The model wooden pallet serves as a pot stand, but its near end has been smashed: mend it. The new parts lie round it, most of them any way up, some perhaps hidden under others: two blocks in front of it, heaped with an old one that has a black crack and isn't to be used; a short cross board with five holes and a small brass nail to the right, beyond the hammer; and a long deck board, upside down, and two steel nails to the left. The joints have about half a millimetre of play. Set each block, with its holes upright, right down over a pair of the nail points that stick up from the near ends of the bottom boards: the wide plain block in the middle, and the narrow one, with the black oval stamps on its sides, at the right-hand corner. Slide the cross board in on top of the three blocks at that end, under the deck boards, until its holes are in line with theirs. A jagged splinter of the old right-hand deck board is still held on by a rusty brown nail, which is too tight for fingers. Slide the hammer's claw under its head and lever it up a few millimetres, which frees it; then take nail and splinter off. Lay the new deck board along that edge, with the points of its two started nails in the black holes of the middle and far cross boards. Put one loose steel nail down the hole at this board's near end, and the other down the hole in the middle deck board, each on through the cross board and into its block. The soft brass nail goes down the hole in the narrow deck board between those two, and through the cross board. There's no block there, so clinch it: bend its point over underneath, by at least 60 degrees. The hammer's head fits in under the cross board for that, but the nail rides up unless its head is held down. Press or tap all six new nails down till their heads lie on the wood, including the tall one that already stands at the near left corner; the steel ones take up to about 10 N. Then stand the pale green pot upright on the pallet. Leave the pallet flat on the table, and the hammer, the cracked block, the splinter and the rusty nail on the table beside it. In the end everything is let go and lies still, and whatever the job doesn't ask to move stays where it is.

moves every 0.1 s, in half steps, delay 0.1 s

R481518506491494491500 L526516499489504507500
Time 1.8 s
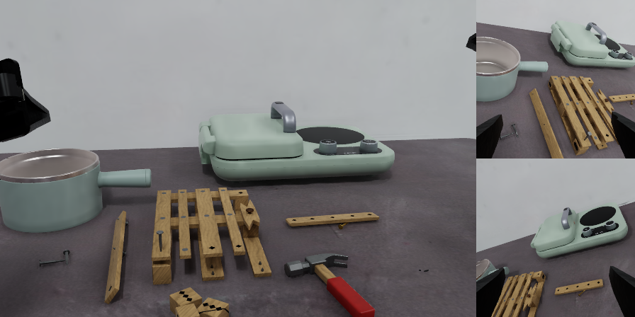C518 R568515365466513593587541526089 L448529358529530591593471479088

R462534511484486480500 L553530498478508515500
R476530511486494482500 L536526498482502514500
R480528512486496480500 L532524500482498516500
R468532514483490478500 L548528500478502517500
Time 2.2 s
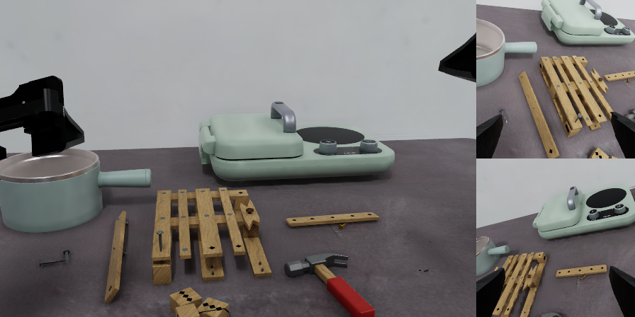C518 R562520366460524588589535531089 L456534357532542585594476477088

R474528511486492482500 L538524501482502514500
R474526511488492482500 L536524500482502514500
R466530514484488480500 L551528498478504517500
R472526511486490482500 L540524499482504514500
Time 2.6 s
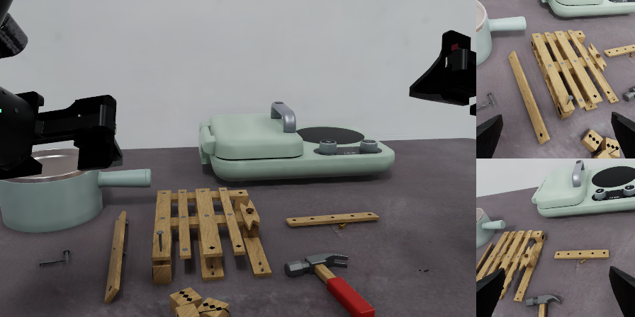C518 R556527369457539582590527534089 L466540356530557577595483475088

R470526510486490482500 L538526499482502514500
R464530514485488478500 L551528498478504517500
R472526511488490482500 L540524499482504514500
R472524511488490482500 L538524499482504514500
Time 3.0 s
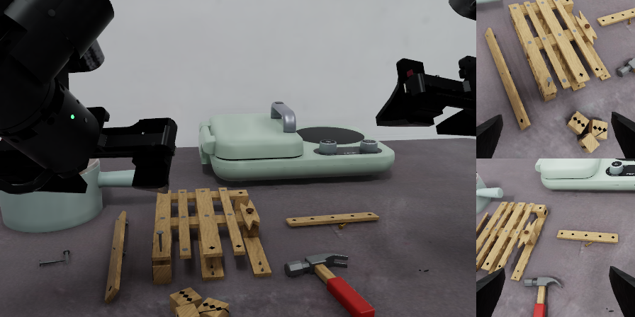C518 R550533370457552574590520539089 L475545356528569567595489472088

R462530513484486480500 L551528498478506517500
R470526510488490482500 L541524497482504516500
R471526508488490482500 L541526495480504516500
R462528513484486480500 L551530496476506517500
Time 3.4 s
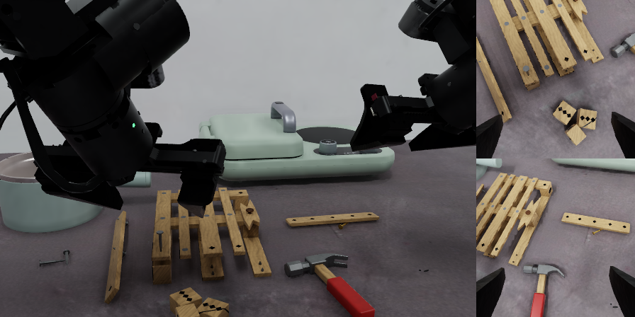C518 R543540372458565564588513545089 L484550355522580556595496469088

R470526512486490482500 L541528497480506514500
R471524508488488484500 L515514494491502507500
R469524508486488484500
R469526508486488484500
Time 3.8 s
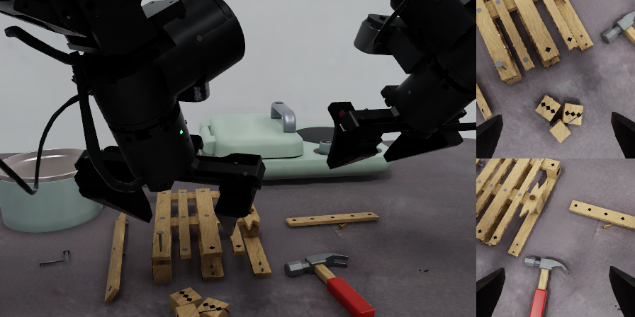C518 R537545375463575554586507550089 L491554354518586547594499467088

R481516504491492489500
R483512504495494491500
R481512506493494491500
R483512506493494491500
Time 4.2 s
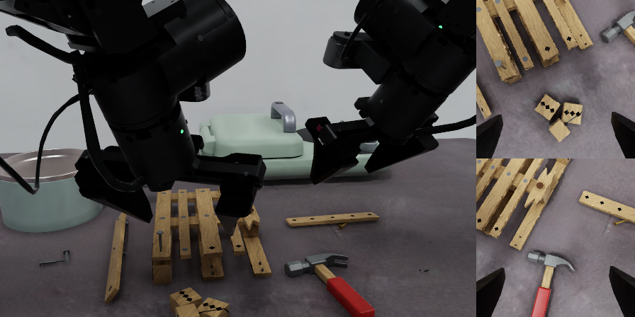C518 R533549376466581547584504555089 L491554354518586547594499467088

R487510504495496493500
R488510503495496493500
R485508504495496493500
R485508504495496493500
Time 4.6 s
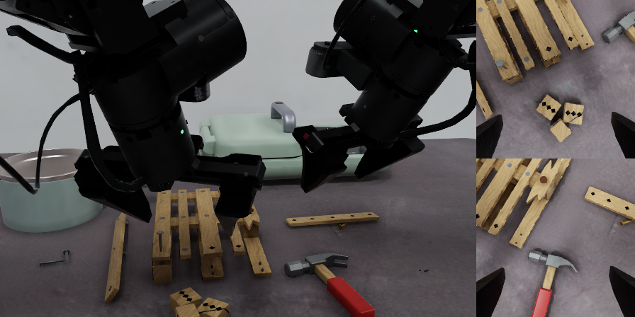C518 R531551376468585543582502557089 L490554354517586547594499467088

R490508503495496495500
R494506501
R496502500
hold
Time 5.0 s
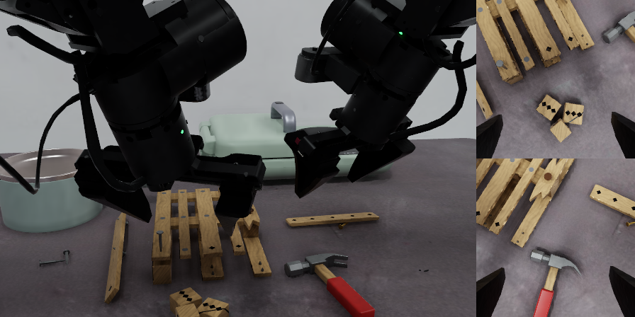C518 R530553377470587540581501559089 L490554354517586547594499467088

hold
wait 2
R477510491496500498482 L473496487
R458520481495500495482 L447492473
R451526476493504493490 L432494465
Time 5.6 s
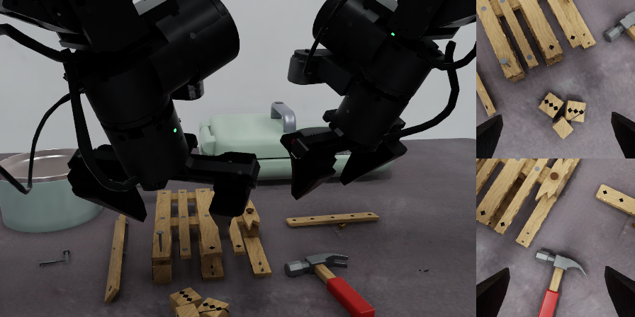C518 R526554375470588538580501560076 L488553353517586548595499468088

R469516486497506496500 L455500474
R469518486496506498482 L455500472
R462522483495504495482 L446498467
R451526476493504495490 L432494461
